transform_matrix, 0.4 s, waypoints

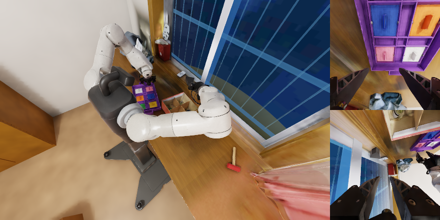R 544 -102 284, 52 75 -40, -81 59 5, 30. L 419 313 97, 20 32 -93, -85 52 -1, 81. Camera -110 -435 913, 41 40 -82, 70 -71 0
right matrix: -0.271 -0.808 0.524 0.544 -0.298 0.587 0.753 -0.102 -0.915 0.048 -0.400 0.284; gripper: 0.030
left matrix: -0.481 -0.853 0.203 0.419 -0.791 0.522 0.318 0.313 -0.377 -0.008 -0.926 0.097; gripper: 0.081

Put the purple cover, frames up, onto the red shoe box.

right matrix: -0.270 -0.807 0.525 0.544 -0.297 0.588 0.752 -0.102 -0.916 0.047 -0.399 0.285
left matrix: -0.477 -0.854 0.207 0.415 -0.801 0.520 0.298 0.293 -0.362 -0.023 -0.932 0.096; gripper: 0.082
